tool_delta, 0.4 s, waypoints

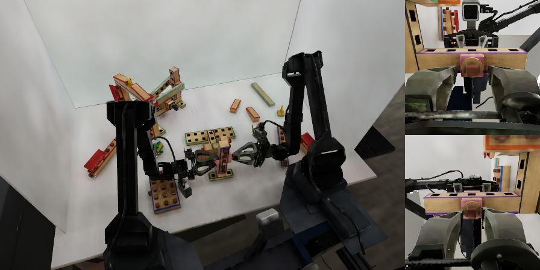R 116 701 494, -98 0 -17, 0 100 -2, 25. L 36 699 472, 98 0 20, 0 -100 -1, 42. Camera 828, -1 76 65, 100 1 0

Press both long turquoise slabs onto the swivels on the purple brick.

R504501465500500499499 L503522437502496514506
